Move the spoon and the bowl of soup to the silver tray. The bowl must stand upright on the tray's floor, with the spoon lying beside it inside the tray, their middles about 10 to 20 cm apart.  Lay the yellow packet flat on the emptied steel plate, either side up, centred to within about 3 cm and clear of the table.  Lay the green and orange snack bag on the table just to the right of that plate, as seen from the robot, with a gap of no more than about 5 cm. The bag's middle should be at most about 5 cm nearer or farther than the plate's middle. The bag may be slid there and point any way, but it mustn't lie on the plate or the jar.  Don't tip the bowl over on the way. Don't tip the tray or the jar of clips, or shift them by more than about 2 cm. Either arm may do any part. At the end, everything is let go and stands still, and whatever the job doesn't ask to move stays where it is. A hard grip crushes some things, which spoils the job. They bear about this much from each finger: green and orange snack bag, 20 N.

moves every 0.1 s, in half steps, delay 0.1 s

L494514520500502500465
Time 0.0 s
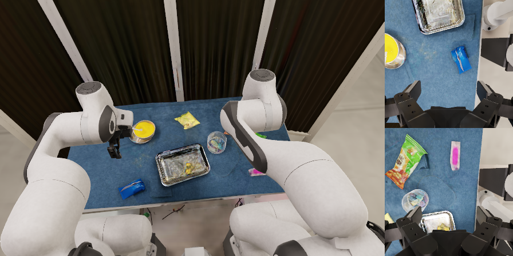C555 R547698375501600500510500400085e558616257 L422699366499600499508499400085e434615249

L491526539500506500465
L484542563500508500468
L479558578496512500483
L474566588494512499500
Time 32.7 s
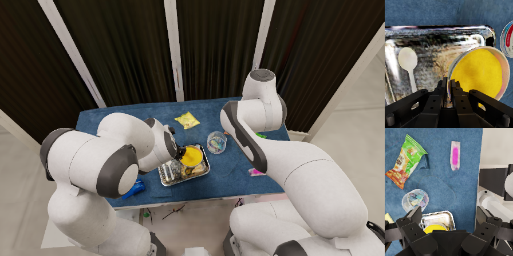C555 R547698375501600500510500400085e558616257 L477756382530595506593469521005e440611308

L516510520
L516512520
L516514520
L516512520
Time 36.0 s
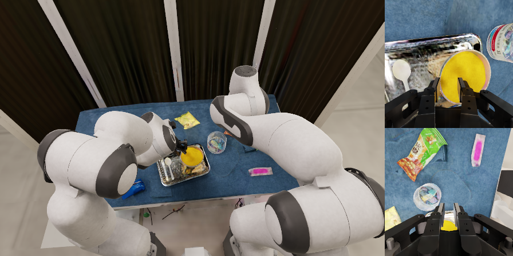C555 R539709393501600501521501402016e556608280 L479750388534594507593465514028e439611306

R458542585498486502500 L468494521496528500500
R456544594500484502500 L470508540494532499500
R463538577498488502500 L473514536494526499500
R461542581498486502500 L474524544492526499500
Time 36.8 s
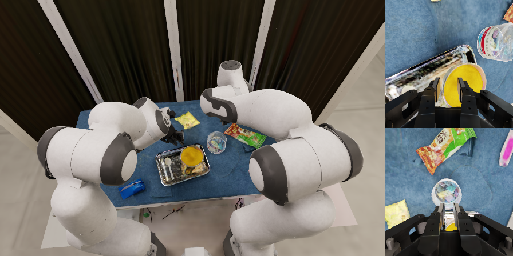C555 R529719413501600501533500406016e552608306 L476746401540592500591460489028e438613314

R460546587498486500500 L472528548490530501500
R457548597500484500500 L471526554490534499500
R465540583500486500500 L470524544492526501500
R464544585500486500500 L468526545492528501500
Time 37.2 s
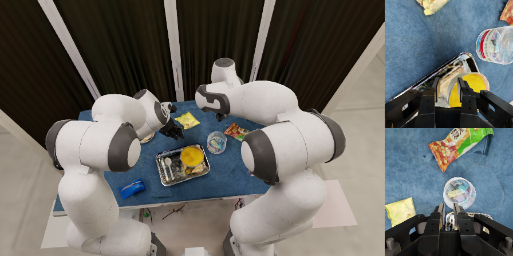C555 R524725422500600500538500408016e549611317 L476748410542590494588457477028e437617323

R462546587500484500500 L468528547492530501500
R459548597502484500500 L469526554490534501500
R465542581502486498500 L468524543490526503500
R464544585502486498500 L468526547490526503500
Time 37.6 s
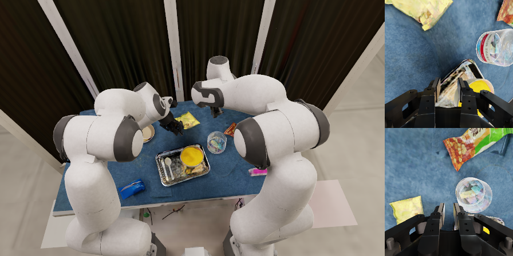C555 R519730431499600500543500410016e547615328 L475748418543589487583455466028e437622330

R462548589500484498500 L466528547490530503500
R459550597502482498500 L465528553490534503500
R467542581500486498500 L464526543492526503500
R467546583500486498500 L462526547492528503500
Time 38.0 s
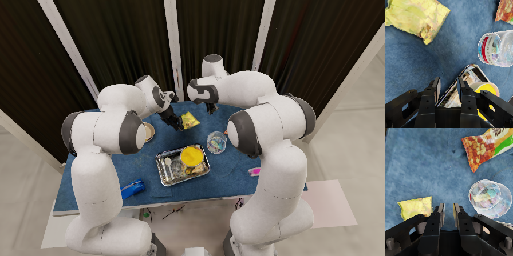C555 R515735441500600500549500413016e545621338 L475750426543588481577453456028e437628338

R464546585500486498500 L462528549490530505500
R462548593500484498500 L459526555490534505500
R467540577498486498500 L462524547490526505500
R465544579498486498500 L462530547490526505500
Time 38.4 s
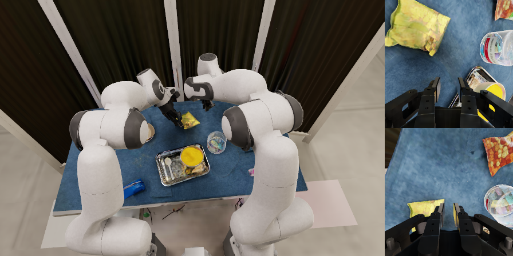C555 R511740450499600501553501415016e542627346 L474750432542587475570451448028e436635345

R463548581498484498500 L460536543490530505500
R460552589498482498500 L458538546490534505500
R467542575498486498500 L461534537491526507500
R466552561500488500500 L462540527491522507500
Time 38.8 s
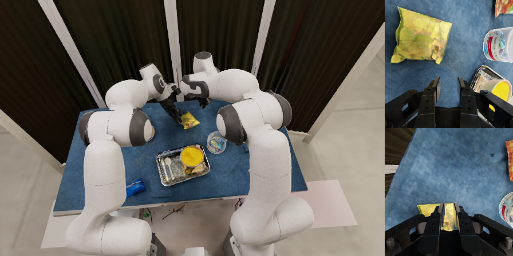C555 R506746460499600500559500419016e540636354 L474753440540586467560449439028e436646353

R468558545500490498500 L463542513491518507500
R467558533500492498500 L462540503491518507500
R469554527500492498500 L462536499491516507500
R472544526500494498500 L462530497493514509500
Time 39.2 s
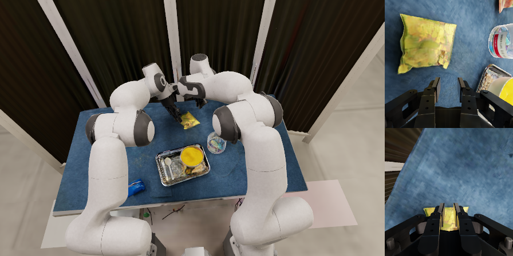C555 R502754463500600499561499421016e537644360 L473758442538585463554447435028e436654357

R480530524 L462522495493510509500
R484526521 L462516493493506509500
R488522517 L462512493493504509500
R489522513 L463510491493504509500
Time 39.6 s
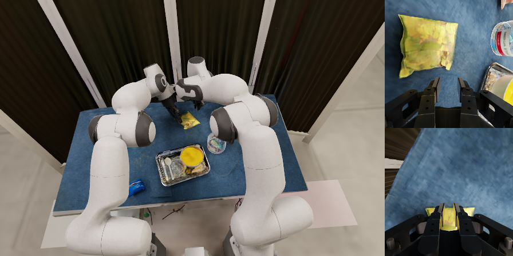C555 R499757464500600498562499421016e536647361 L474759443538585462552447434028e437657359

R487524511 L463510491493504509500
R487526511 L461510489493504511500
R485526511 L461510489495504512500
R487522513 L461510489495504512500
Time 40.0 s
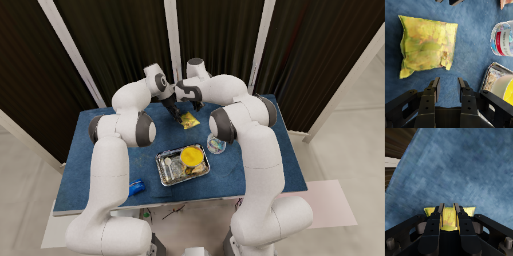C555 R499759463500600497562498422016e535648362 L473759443537584462552447433028e437657359

R491518515 L463510489495502510500
R493514515 L463510489495502510500
R494510518 L463510489493502509500
R493508513 L463510489493502509500
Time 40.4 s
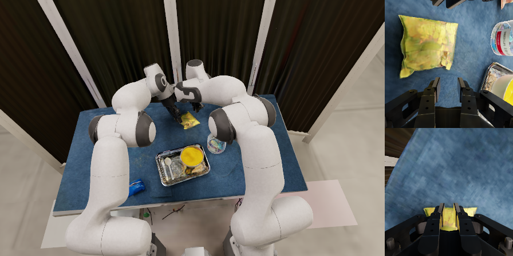C555 R498761463500600498563498422016e535649362 L473759443537585462552447433028e437657359

R493506513 L463510489493502509500
R493506511 L463510489493502509500
R493506511 L463510489493502509500
R495506512 L469510491495502510500
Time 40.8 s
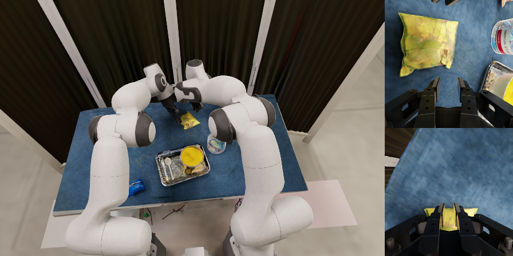C555 R498761464500600498563499422016e535649362 L471760442536585460552447433028e436657359

R495506512 L478508496497500508500
R495506512 L492504499
R495506512
R495506512
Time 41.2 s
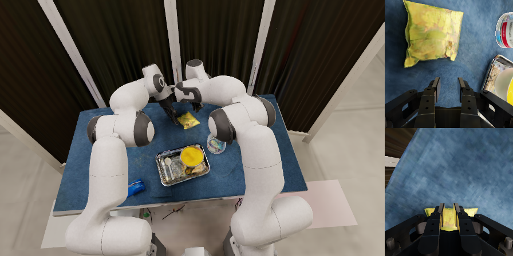C555 R498761464500600498563499422016e535649363 L469760442534585460553447434028e435657359

R495506510
R495506506
R498504504
hold
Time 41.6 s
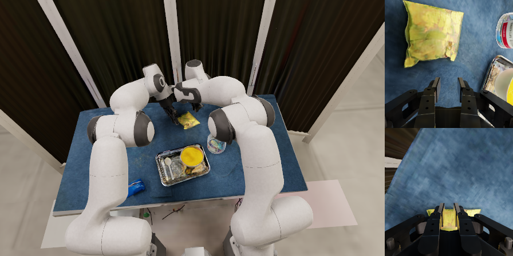C555 R497762465500600499563499422016e535650363 L469760442534585460554447434028e435657359

hold
hold
hold
R500518498 L508518503500500500480
